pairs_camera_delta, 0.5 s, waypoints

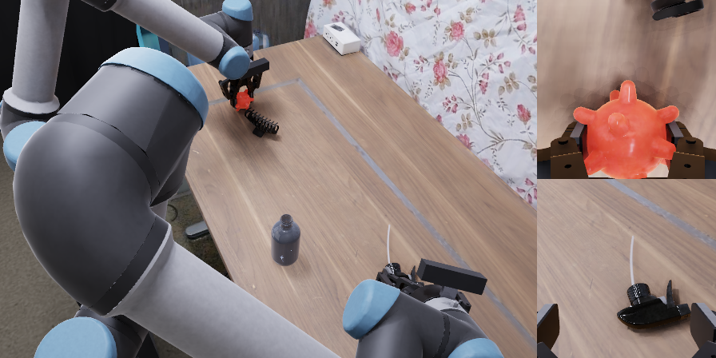R 254 178 832, 3 -18 98, 97 24 1, 85. L -79 -236 1397, 0 69 72, -83 40 -39, 44. Camera 887, 0 -68 -73

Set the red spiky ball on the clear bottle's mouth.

R: position x=+2 y=-1 z=-3 rotation rx=-0.3 ry=+0.3 rz=-0.2 grip=+1 | L: position x=+0 y=-1 z=-2 rotation rx=+0.0 ry=+0.3 rz=-0.3 grip=-40
